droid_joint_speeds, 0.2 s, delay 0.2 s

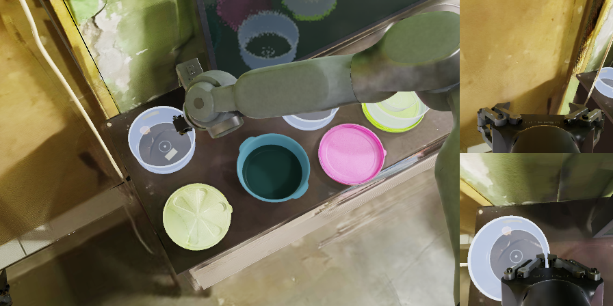R joints 11 66 -86 75 138 -17 42, 589 -106 52, 35 6 -94, 0 -100 -6, 6. L joints 116 -43 -60 -125 -50 33 5, 419 346 228, 78 -21 -58, -26 -97 0, 102. Camera 108 32 1093, 34 -17 -92, -44 -90 0

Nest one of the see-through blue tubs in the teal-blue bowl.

[0.16, -0.09, 0.06, 0.19, 0.12, -0.05, 0.15, 1.00, 0.00, 0.00, 0.00, 0.00, 0.00, 0.00, 0.00, 0.00]
